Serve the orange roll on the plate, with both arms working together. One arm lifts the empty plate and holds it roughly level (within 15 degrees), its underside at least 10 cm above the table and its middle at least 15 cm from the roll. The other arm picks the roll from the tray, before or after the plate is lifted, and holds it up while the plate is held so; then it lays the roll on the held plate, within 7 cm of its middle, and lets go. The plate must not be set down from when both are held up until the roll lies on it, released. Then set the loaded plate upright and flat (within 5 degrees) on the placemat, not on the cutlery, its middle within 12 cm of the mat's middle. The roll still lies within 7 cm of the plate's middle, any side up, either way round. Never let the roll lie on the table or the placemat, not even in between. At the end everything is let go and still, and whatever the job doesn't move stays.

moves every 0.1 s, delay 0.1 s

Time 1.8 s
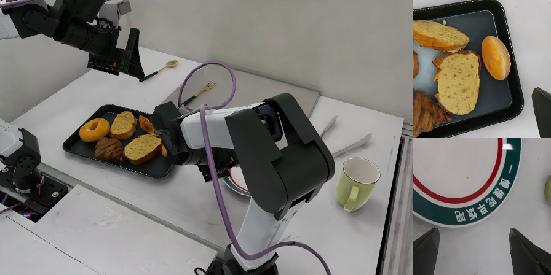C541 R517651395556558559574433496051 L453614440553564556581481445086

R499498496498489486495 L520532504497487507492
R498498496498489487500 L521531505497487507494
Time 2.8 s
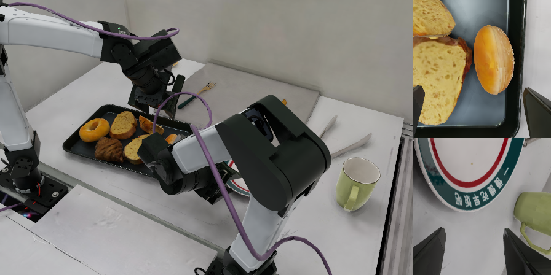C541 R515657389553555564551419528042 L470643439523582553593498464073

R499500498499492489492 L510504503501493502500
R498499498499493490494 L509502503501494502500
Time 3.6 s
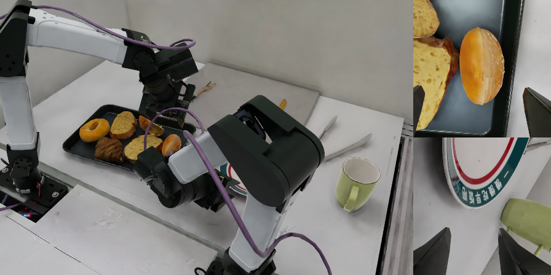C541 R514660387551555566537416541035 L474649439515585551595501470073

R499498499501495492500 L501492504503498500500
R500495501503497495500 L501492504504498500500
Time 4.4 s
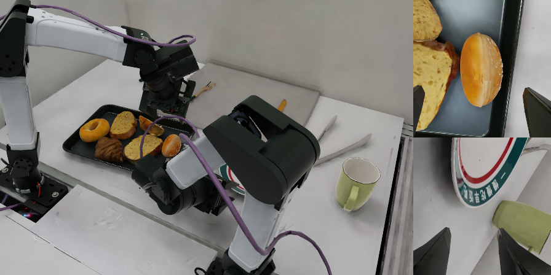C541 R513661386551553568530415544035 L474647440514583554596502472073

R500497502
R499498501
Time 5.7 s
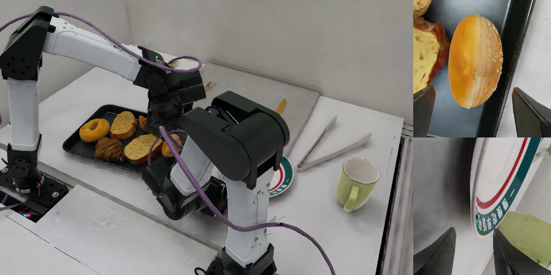C541 R516670392554548569527413541027 L474659435505584555599504485056

R511511519498498503500 L498532502
R506510514497497503500 L500528502
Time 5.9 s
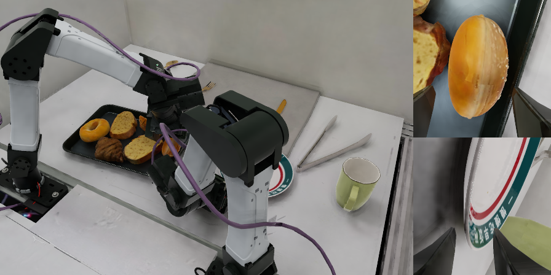C541 R519671395555548569527412539027 L474664435504584555599504486056

R501508509497495503500 L500524502
R498507504497496503500 L499517502
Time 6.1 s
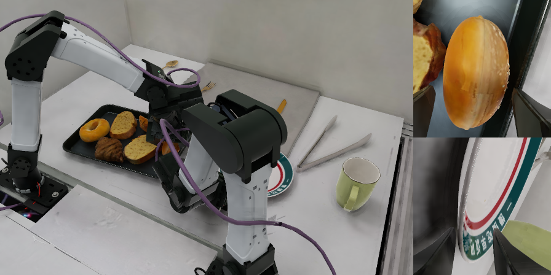C541 R520671397555548569528412539027 L474668435505584555599503487056

R499507502497496503500 L498512501
R500507500497497503500 L498508501
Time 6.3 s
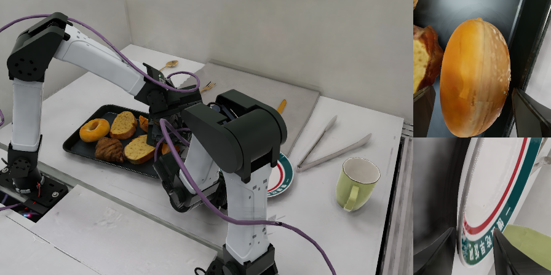C541 R519671398554548569527412540027 L474670435505583555599503487056

R500507500497498502500 L498507500
R500506499498498502500 L498507500
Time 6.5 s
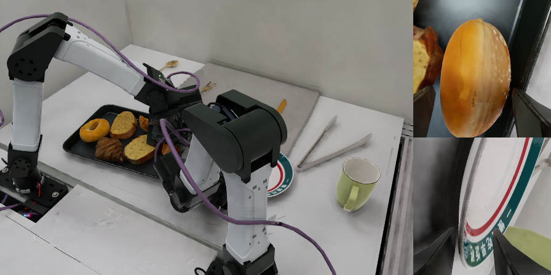C541 R519672398553549569527413541027 L474670435505583555599503487056

R499503500 L498507500
R500502500499499501473 L498507500500500500475
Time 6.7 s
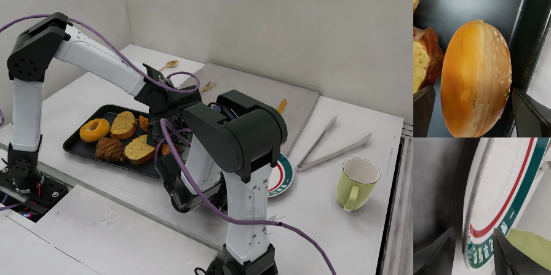C541 R519673398551550569528414542027 L474670435505583556599503487056

R500501500500500501473 L499505499500500500475
R500499501500501500483 L499503499499500500482
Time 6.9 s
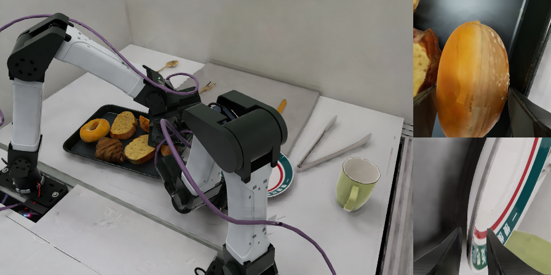C541 R519673397551551569528414543011 L474671435505582556599502487045

R500499500501501500495 L498502499499500501491
R500499500501501500495 L499501499499500501492
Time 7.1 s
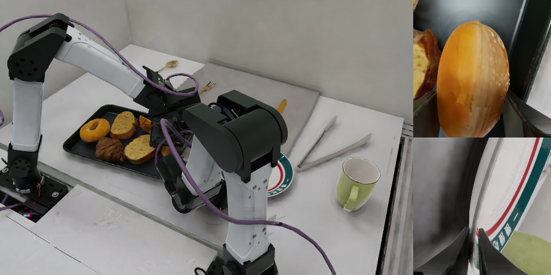C541 R519673397550551569528414543006 L474671435506582556599502487040

R500499500501501500495 L499501498499501501492
R500489500 L499491498
R500479500 L498482499
R500462501 L498464499
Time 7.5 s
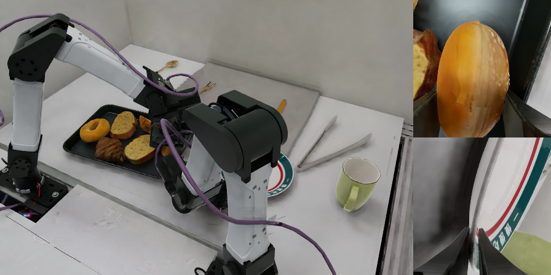C541 R519673397551552569528414544006 L474671435505582556599502487040

R499446503 L499447499
R500436511503495500495 L501429499500504499490
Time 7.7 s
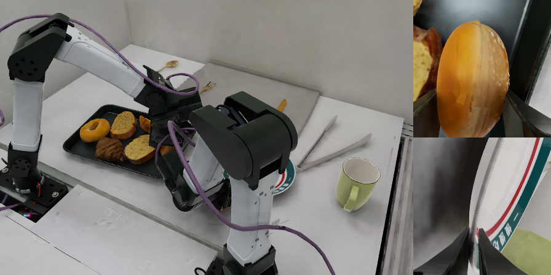C541 R520669396550553568528415545006 L473670435503583556599504487040

R503434514502489499495 L501416499501507497490
R509441516499482497495 L497414498502514496490
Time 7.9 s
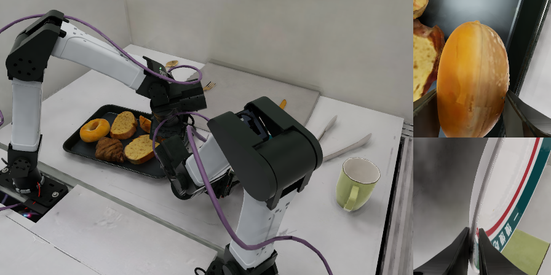C541 R519660398548552571530414542006 L475662435504583556599504487040

R509446521498476495495 L493417498502521498490
R505457526498473495495 L491426497502524499490
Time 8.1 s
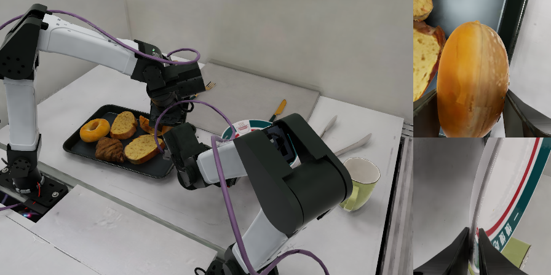C541 R522652400543552574529414543006 L475651435509582556598501483040

R502467529499471495495 L492431497503526500490
R496477526500475496495 L494444498502522500490
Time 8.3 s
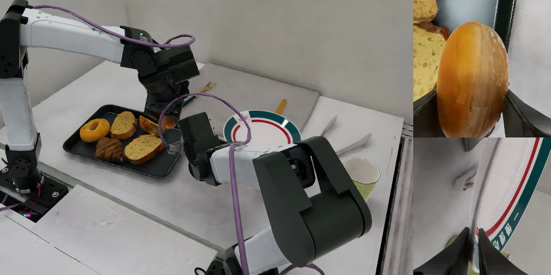C541 R524647402536553577523415547006 L475643435516582555596500472040

R495481530502473498495 L495450500502520499490
R494481533504471499495 L495453501502518499490
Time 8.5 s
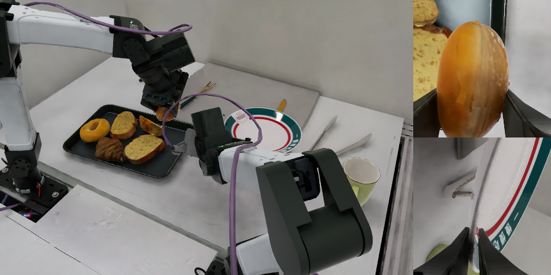C541 R526646404529555578517417553006 L475636434521581554593500463040

R496479537506468501495 L495461502502513498490
R497477538508468501495 L496467502502509497490
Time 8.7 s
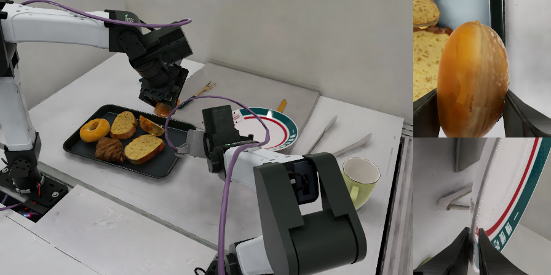C541 R528647407521558578512419557006 L474633434524582552590502457040

R490476533510472501495 L496473501502506496490
R485474533511473501495 L497476502501504496490
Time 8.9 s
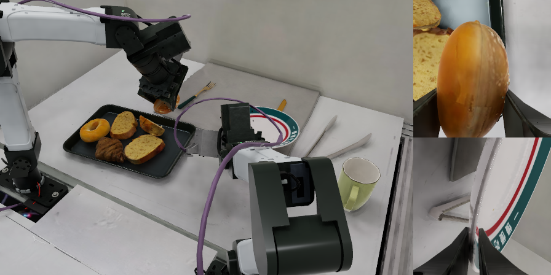C541 R531647410513560579508420559006 L474632434525582552589502454040

R485473532511475500495 L498477502501503496490
R488471532511477501495 L498477502501502496490
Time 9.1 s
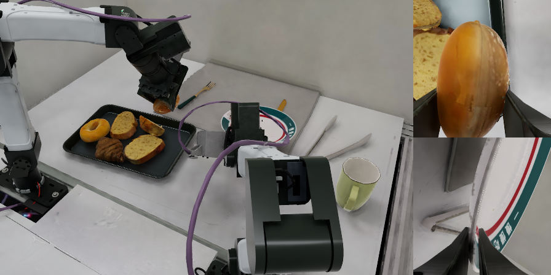C541 R530648412505561579503420561006 L474631434525582551588502452040

R492467531513481500495 L499478502501502496490
R491463530514484500495 L500483502501501496490
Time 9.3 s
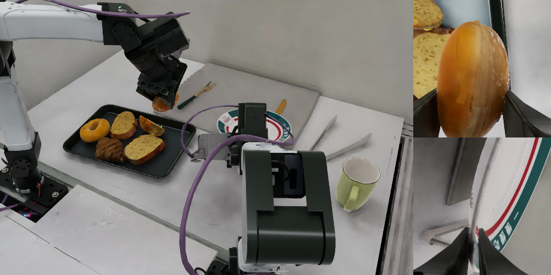C541 R530650413498562578499422562006 L474629434527581551587501452040

R490462529515484500495 L499493501
R492463529514485500495
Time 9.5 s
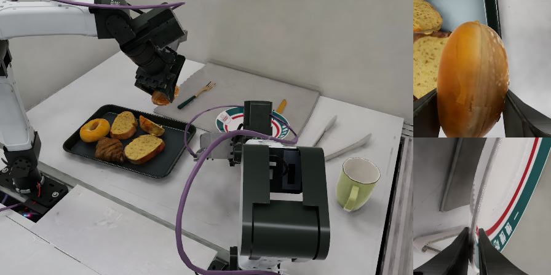C541 R530649415493562578497421562006 L474625434530580552587499451040

R494463529514485500495 L500505500
R494464528514486500495 L501506500
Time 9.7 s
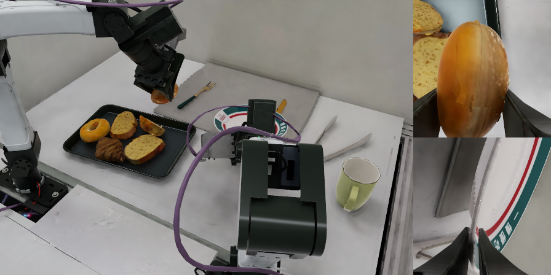C541 R530649416490561578495421561006 L473624434531580552587499451040

R493464524514488500495 L501505500
R491466521513490499495 L501505500
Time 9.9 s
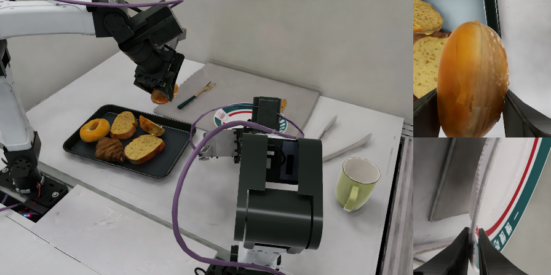C541 R531649417486561578493421561006 L473624434531580552587499451040

R492465520513492499495 L501505500
R493466520513494499495 L501505500
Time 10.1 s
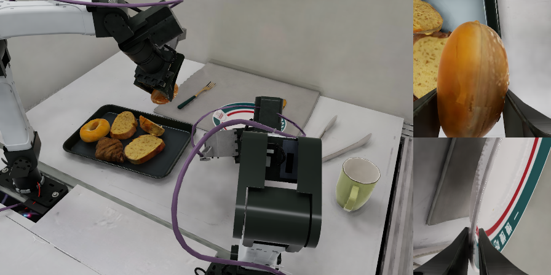C541 R530649418485561578492421560006 L473624434531580552587499451040

R493467519513494499495 L501505500
R495470517511495499495 L501505500
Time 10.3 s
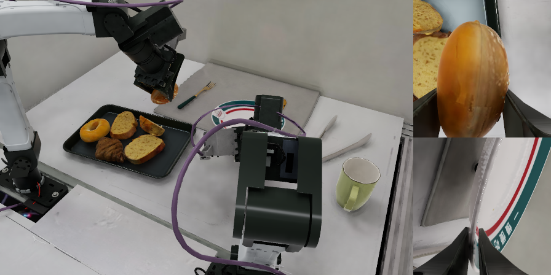C541 R530647419483559579491419558006 L473624434531580552587499451040

R496478512509497499495 L501504500
R498487507505498500495 L500503500
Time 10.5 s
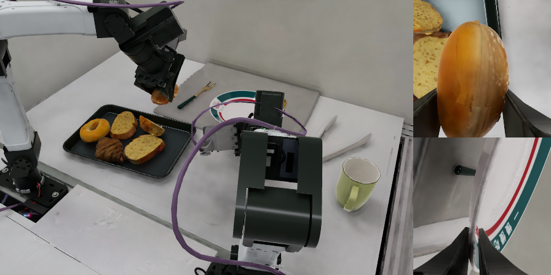C541 R529642422481554582489416553006 L474625434530580552587499451040

R499496502
hold
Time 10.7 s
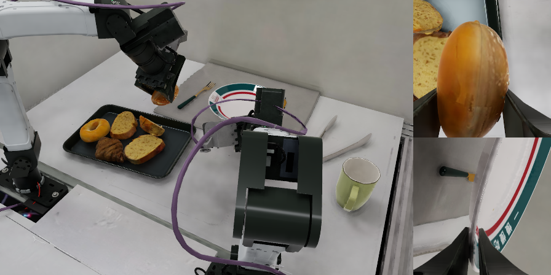C541 R529640423481552583488414550006 L474625434530580551587499451040

R500502499
R501502499
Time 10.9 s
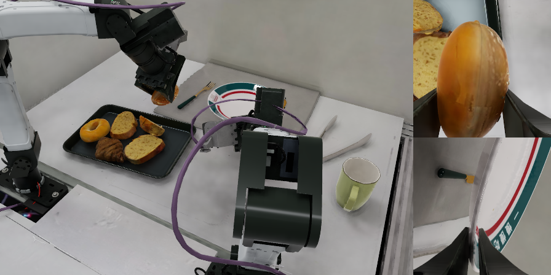C541 R529640423480551583488414550006 L474625434530580551587499451040

R501502499
R501502499
R501502499
R501502499
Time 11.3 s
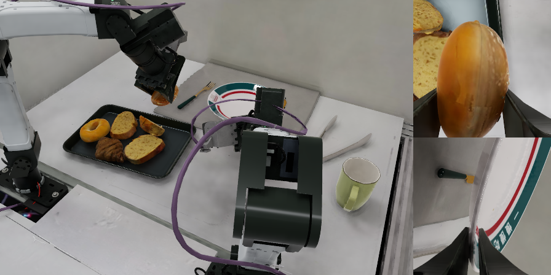C541 R529640423480551583488414550006 L474626434529581551587500451040

R501502499
R501502499
R501502499
R501501499
R500502499
R500502499
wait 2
R501501499
R501502499 L509499501501504499490
R501501499 L518498503501509499490
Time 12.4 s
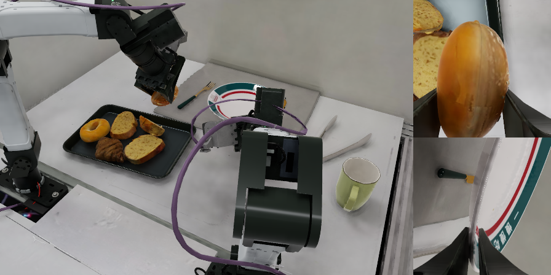C541 R529640423480551583488414550006 L474626434529581551587500451040

L532497505502516498490
L544497506503523498490
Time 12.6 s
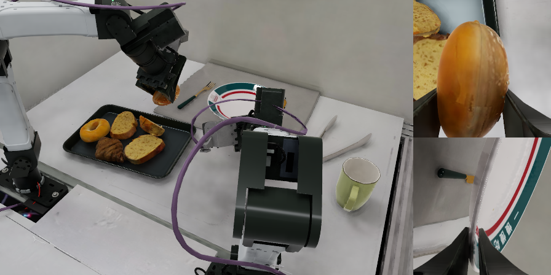C541 R529640423480551583488414550006 L475626434531580551586499448040

L540495506502519498490
L545490506503522496490
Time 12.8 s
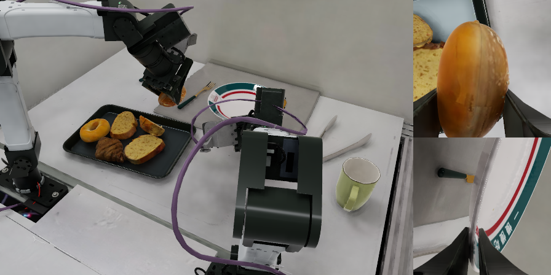C541 R529640423480551583488414550006 L480628435535580548581500441040

L548487506503524495490
L540487505503520495490
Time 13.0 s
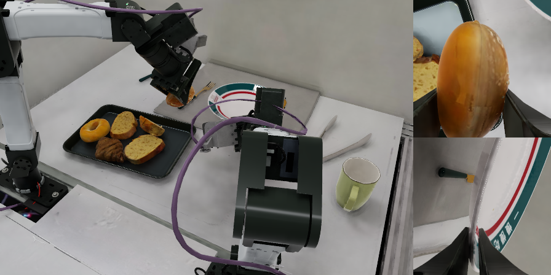C541 R529640423480552583488414550006 L485628436539580546576500435040

L544488506503522495490
L546489505503524495490
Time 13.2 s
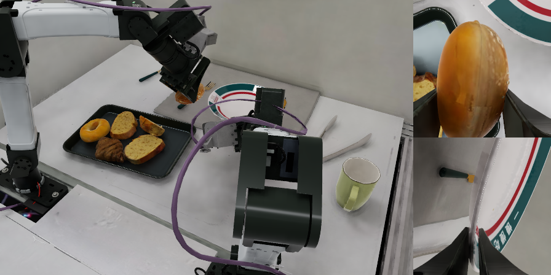C541 R529640423480552583488415551006 L490627437544579542569500428040

L541488505502520495490
L545488505503523495490
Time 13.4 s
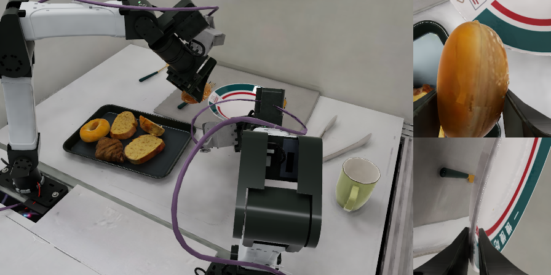C541 R529640423480552583488415551006 L495627438548578539563500422040

L546489504503525495490
L539488503503521495490
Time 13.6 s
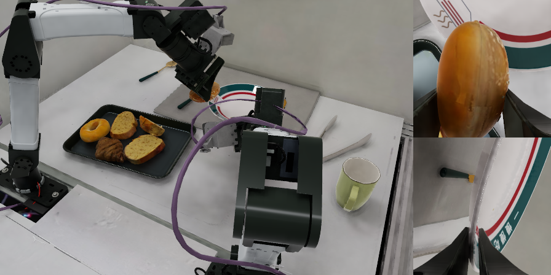C541 R529640423480552583488415551006 L500627438552578535556500417040

L543489504503523495490
L544490504503525495490
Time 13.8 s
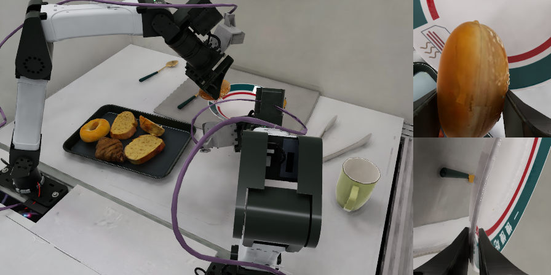C541 R529640423480552583488415551006 L506626439556577530548500412040

L538488503502521495490
L535502502502519497490
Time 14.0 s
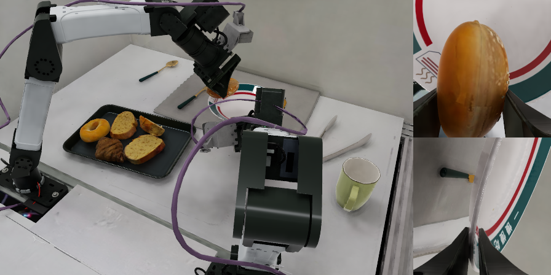C541 R529640423480552583488415551006 L512625441561575526540500408040

L532514500501518499490
L528512499501515498490
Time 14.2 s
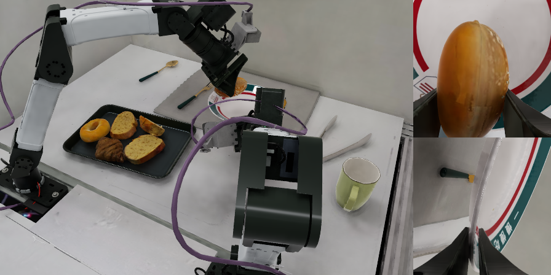C541 R529640423480552583488415551006 L516626441563574522533500406040

L524518500501511498490
L517521500500507497490
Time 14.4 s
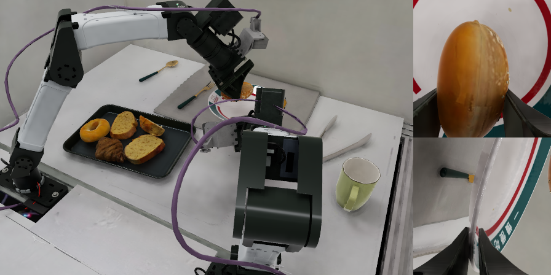C541 R529640423480552583488415551006 L520630441563575518528500404040

L515517501501505496490
L512521500500504497490
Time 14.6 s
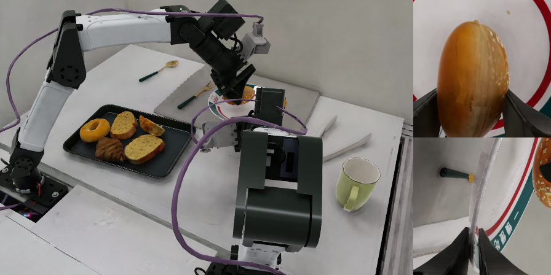C541 R529640423480552583488415551006 L521633441564575518526501403040

L510513500500504497490
L510506500500504496490
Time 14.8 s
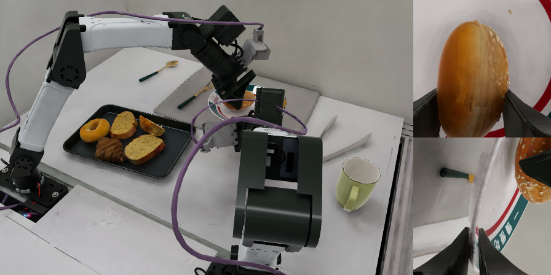C541 R529640423480552583488415551006 L521636441563576517526501403040

L509500500500504496490
L508500500500504497490
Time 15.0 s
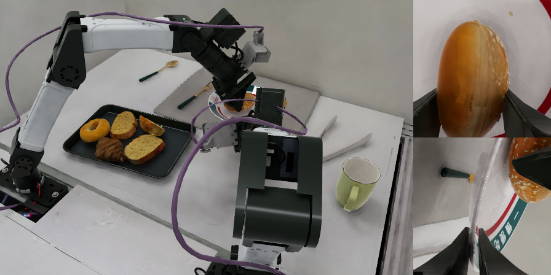C541 R529640423480552583488415551006 L522637441564575517525501403040

L506500499500503498490
L506500499500503498490
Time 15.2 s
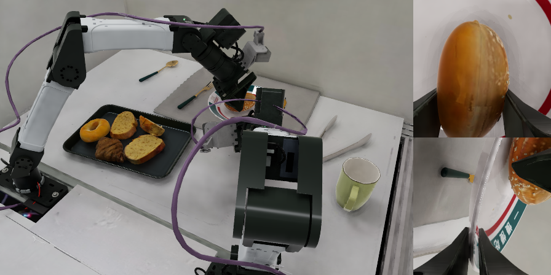C541 R529640423480552583488415551006 L523637441565574517525500403040

L505500500500503498533
L504501500500502499533
